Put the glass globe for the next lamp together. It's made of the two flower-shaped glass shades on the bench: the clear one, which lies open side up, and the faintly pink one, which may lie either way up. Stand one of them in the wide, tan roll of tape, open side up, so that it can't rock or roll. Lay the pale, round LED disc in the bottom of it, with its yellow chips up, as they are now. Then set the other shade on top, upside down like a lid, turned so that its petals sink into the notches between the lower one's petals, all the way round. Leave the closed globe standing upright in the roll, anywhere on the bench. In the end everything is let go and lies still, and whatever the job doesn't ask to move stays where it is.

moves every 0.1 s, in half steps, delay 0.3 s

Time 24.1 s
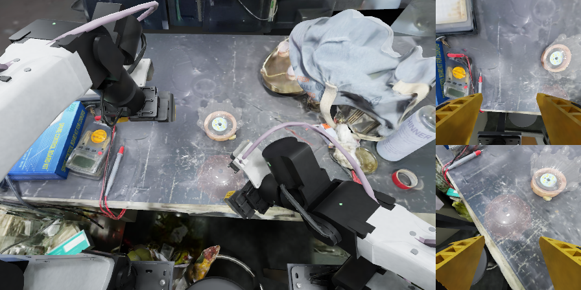C562 R507631292450576542565501576084 L454610322500596528600500502084

hold
hold
R495516498
R489528494501500497500
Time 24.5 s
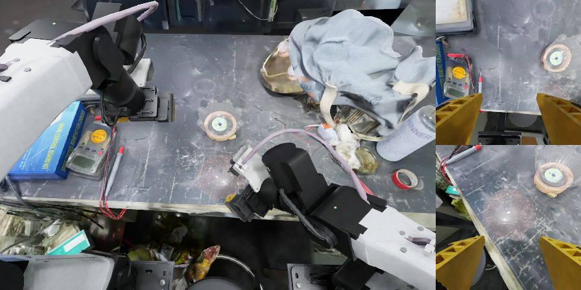C562 R507634291449576541564501577084 L454610322500596528600500502084

R490550491
R495560493499506496500
R506558498498510494500
R511552500498510494500
R510530504499508496500
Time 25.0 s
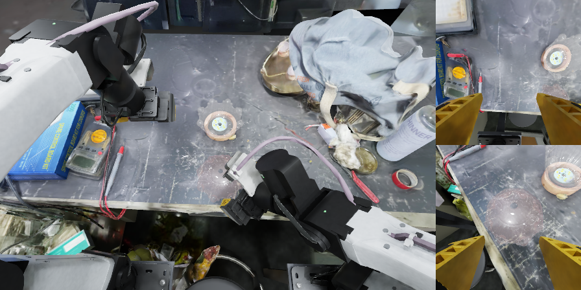C562 R504638290446574541561501579084 L454610322500596528600500502084

R510516503498506494500
R508506503500506496500
R507504506501506497500
R507504506501506497500
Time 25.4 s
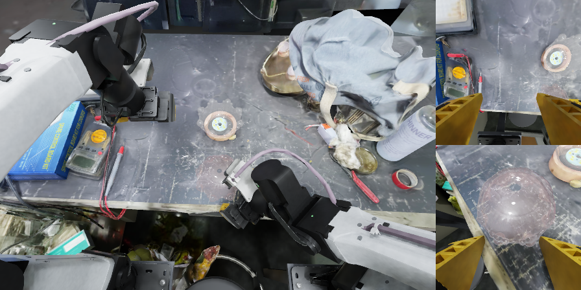C562 R504645290448575541563501578084 L454610322500596528600500502084

R507504506501506497500
R507504506501506497500
R507504506500506496500
R508504503500506496500
R506504504
R507504506
R507504506
R509504505
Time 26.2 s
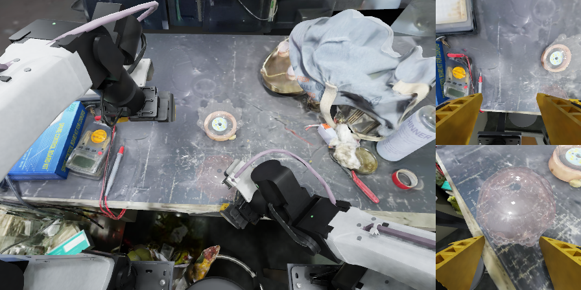C562 R504646290448575541563501578084 L454610322500596528600500502084

R509504505
R507504506
R507504506
R507504506
R507504506
R509504505
R506504504
R505502502
R505502502
R505502502
R505502502
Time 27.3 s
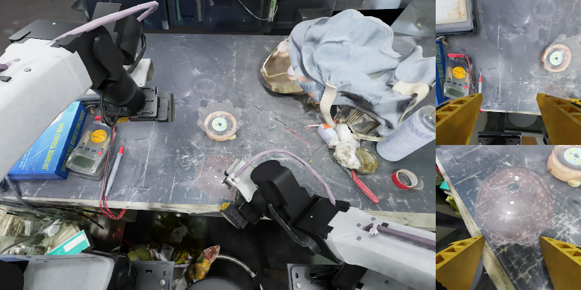C562 R504646290449575542564500577084 L454610322500596528600500502084

R503502503
R503502503499502498495
R503502503497502499495
R503502503497502499495
R503502503499502498495
R503502501499502498495
R503502501499502498495
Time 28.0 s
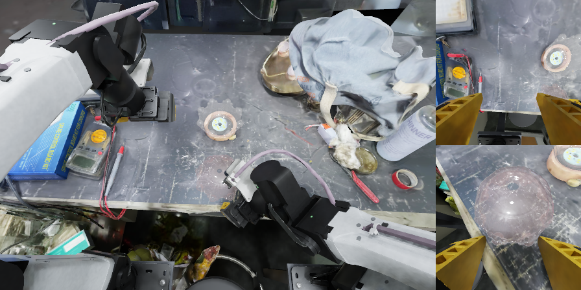C562 R505646290449575542564500577079 L454610322500596528600500502084

R503502501499502498495
R503502501499500498495
R503502501499500498495
R503502501499500498495
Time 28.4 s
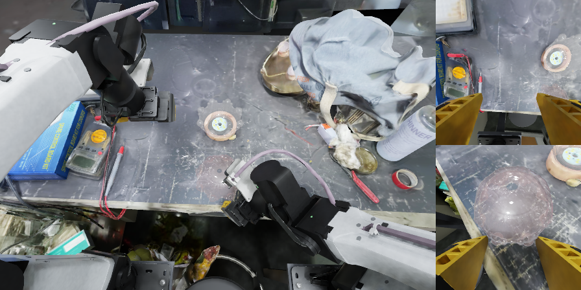C562 R505646290449575542564500577072 L454610322500596528600500502084

R503502501499500498495
R503502501499500498495
R503502501499500498495
R503502501499500498495
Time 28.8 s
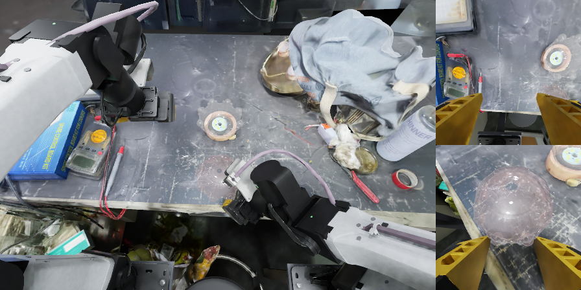C562 R505646290450575542564500577065 L454610322500596528600500502084

R502502499500500500495
R502502499500500500495
R502502499499500498495
R502502499499500498507
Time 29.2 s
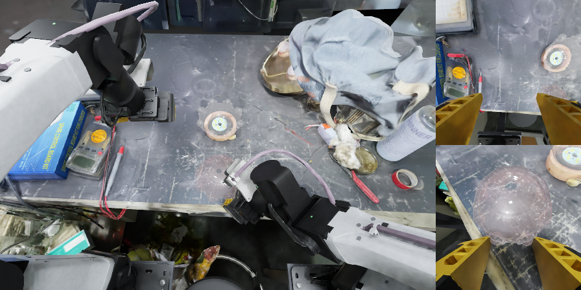C562 R505646290450575542564500577061 L454610322500596528600500502084

hold
hold
hold
R502482499500500500490
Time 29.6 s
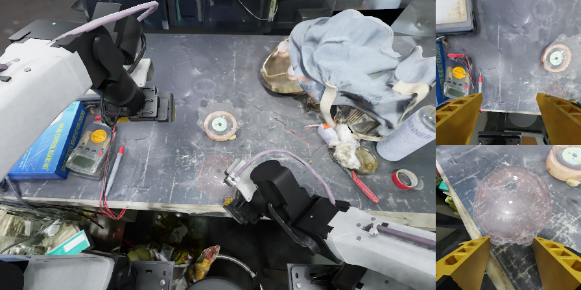C562 R505646290450575542564500577061 L454610322500596528600500502084

R501462502
R497414503
R490370508505500507490
R477330535513506512490
R461302563521514520490
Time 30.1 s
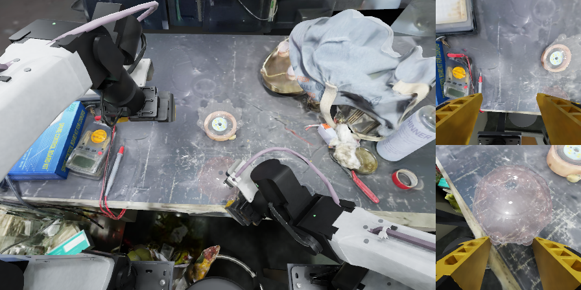C562 R507644288453579539564500577061 L454610322500596528600500502084

R456326610523538521490
R463366642520558518490
R472422666513572512490
R480452676510576509490
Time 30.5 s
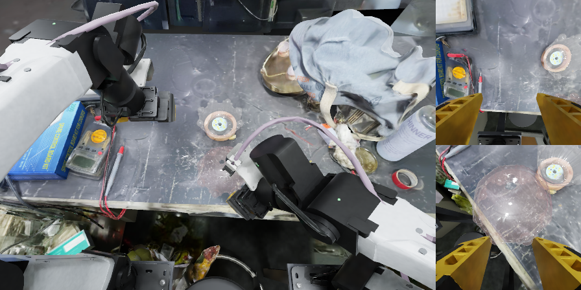C562 R506625290457582538567500575061 L454610322500596528600500502084

R485478650513556510490
R487492624516536513490
R492502577516518513490
R493508546513510510490
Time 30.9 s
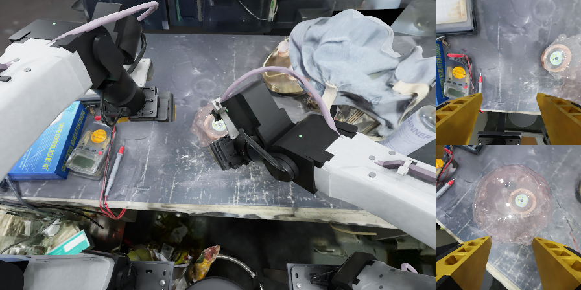C562 R501619313472581551586498551061 L454610322500596528600500502084

R493492526513506510490
R500492515509504507490
R501488513507504506490
R499484513507504506490
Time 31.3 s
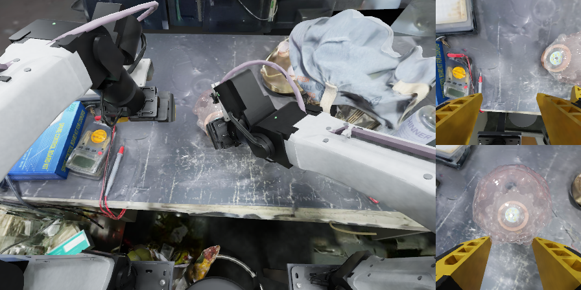C562 R500623324475579556591498542061 L454610322500596528600500502084

R499484513507504506490
R499482513509504505490
R499482513509504505490
R499482513509504505490
R499482513509504507490
R499482513507504506490
R502486510506504504490
R501486508506504504490
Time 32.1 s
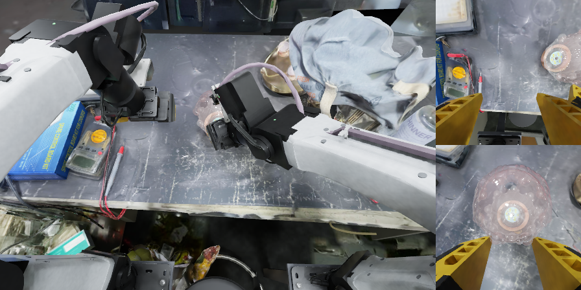C562 R500624325475578557591498542061 L454610322500596528600500502084

R501486508506504504490
R501486508504504505490
R501486508504504505490
R501486508504504505490
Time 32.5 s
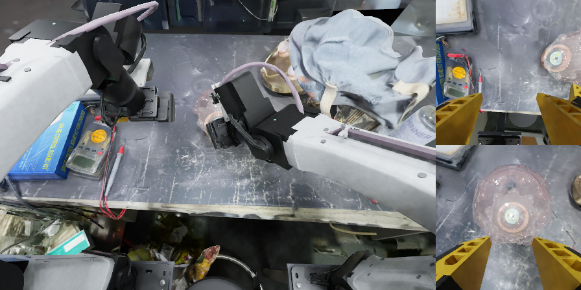C562 R500624325475578558591498542061 L454610322500596528600500502084

R501486508504504505490
R501486508504504505490
R501486508504504505490
R499486507506502504490
R499486507506502504490
R500488504
R499490503
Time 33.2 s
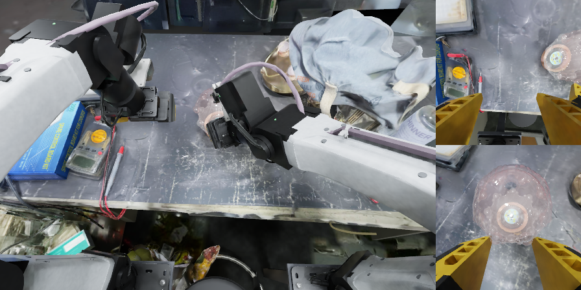C562 R500623325475578558591499541061 L454610322500596528600500502084

R499490503
R499490503
R501502502
R501512502501502504490
R504528499
R506536498498504501490
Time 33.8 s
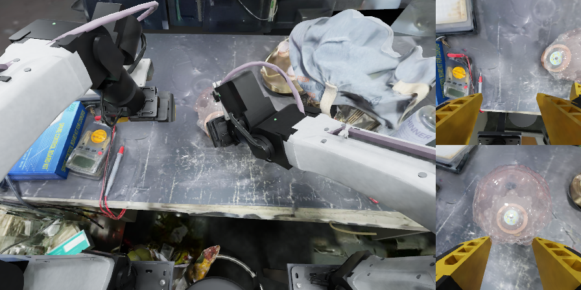C562 R500623326475577559592499540061 L454610322500596528600500502084

R503542497
R504544494
R502540495
R503534497
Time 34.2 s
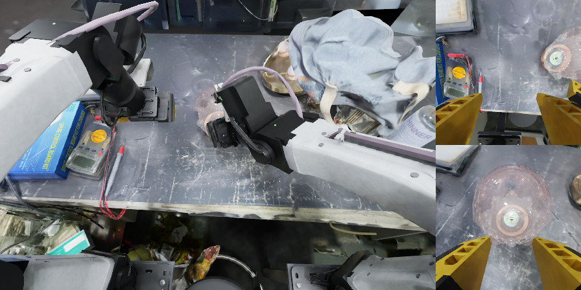C562 R500625326474575561592501539061 L454610322500596528600500502084

R501526497
R501518497
R501512497
R501510497
